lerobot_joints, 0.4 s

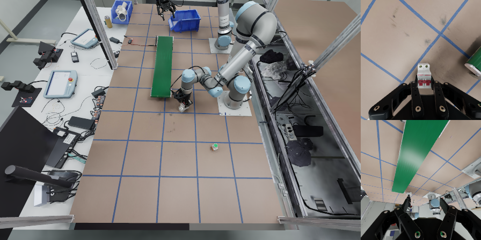R joints 77 -72 71 -58 -60 40, 531 -208 334, -33 59 -73, -88 -48 0, 89. L joints -60 -89 -135 -44 90 -9, 394 437 55, 0 0 -100, 62 -79 0, 37. Camera 459 1145 1037, -3 -50 -86, -100 -1 4
{"right_j1.pos": 77.3, "right_j2.pos": -72.3, "right_j3.pos": 71.1, "right_j4.pos": -58.0, "right_j5.pos": -59.9, "right_j6.pos": 40.3, "right_grip.pos": 100, "left_j1.pos": -60.3, "left_j2.pos": -89.2, "left_j3.pos": -135.4, "left_j4.pos": -43.8, "left_j5.pos": 89.7, "left_j6.pos": -9.5, "left_grip.pos": 42}

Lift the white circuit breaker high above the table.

{"right_j1.pos": 77.3, "right_j2.pos": -72.1, "right_j3.pos": 71.1, "right_j4.pos": -57.8, "right_j5.pos": -59.9, "right_j6.pos": 40.7, "right_grip.pos": 100, "left_j1.pos": -60.3, "left_j2.pos": -88.3, "left_j3.pos": -135.1, "left_j4.pos": -45.0, "left_j5.pos": 89.7, "left_j6.pos": -9.5, "left_grip.pos": 0}
